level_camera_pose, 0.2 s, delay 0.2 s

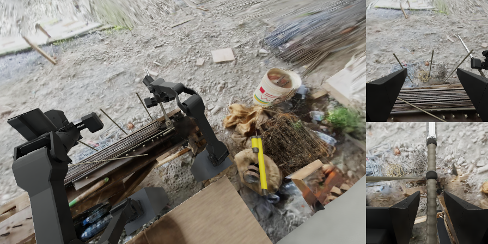R -145 767 514, -8 97 24, 93 -2 37, 39. L -387 458 207, -36 65 67, 87 -2 49, 86. Camera 747, 1 90 44, 100 -1 0
R464692379492597524593498537039 L403614302464565567587498549086

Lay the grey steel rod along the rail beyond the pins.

R465678375492597524593499537039
